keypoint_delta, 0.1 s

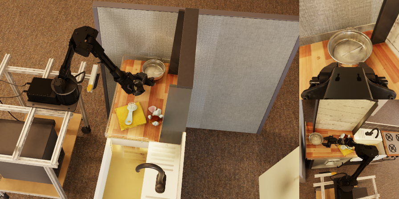R -6 1174 927, 36 56 75, 90 0 -44, 36. Camera 1209, 0 82 57, 100 0 0

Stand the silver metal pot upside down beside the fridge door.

R500473500534499485470498516
